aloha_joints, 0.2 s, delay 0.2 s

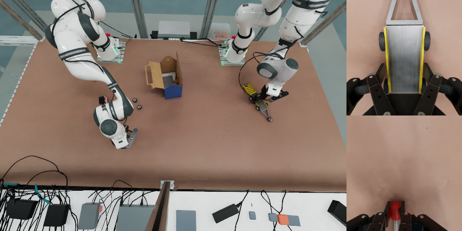R joints 16 55 6 -71 -14 120 -42, 689 -301 16, -5 -13 -99, 93 -36 0, 20. L joints -5 15 15 -155 -41 178 25, 406 663 17, 16 6 -99, 40 -92 0, 75. Camera 839 28 932, -32 0 -95, -2 100 1
[-0.082, 0.267, 0.259, -2.697, -0.713, 3.098, 0.432, 0.85, 0.276, 0.963, 0.100, -1.246, -0.248, 2.092, -0.735, 0.22]

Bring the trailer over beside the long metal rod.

[-0.166, 0.232, 0.356, -2.711, -0.643, 3.071, 0.371, 0.37, 0.275, 0.923, 0.102, -1.248, -0.234, 2.050, -0.712, 0.00]
